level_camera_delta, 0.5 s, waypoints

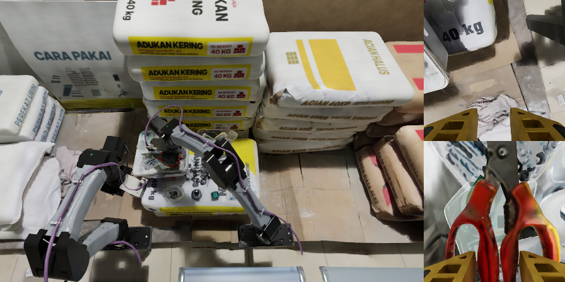R -158 940 433, -15 99 0, 21 4 98, 31. L -301 835 265, -1 100 0, -32 0 -95, 22. Camera 1036, 2 88 48, 100 -2 0

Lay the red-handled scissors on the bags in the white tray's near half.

R495505491498496501489 L500500500500500500499
